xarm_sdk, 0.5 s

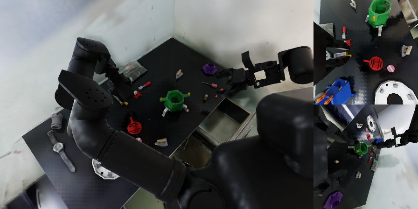R 419 -45 150, 34 74 -58, 91 -42 0, 94. L 487 356 82, 7 -18 -98, -35 92 -19, 23. Camera -29 326 767, 54 -12 -83, -21 -98 1
right.set_servo_cartesian([419.4, -44.7, 150.0, 179.7, -54.3, 65.3])
right.set_gripper_position(850)
left.set_servo_cartesian([486.9, 356.3, 82.2, -169.0, 0.1, -159.0])
left.set_gripper_position(206)

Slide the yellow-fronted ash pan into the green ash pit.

right.set_servo_cartesian([419.3, -43.9, 150.2, 179.7, -54.4, 65.4])
left.set_servo_cartesian([498.8, 364.0, 60.8, -177.6, -0.8, -151.4])
left.set_gripper_position(214)
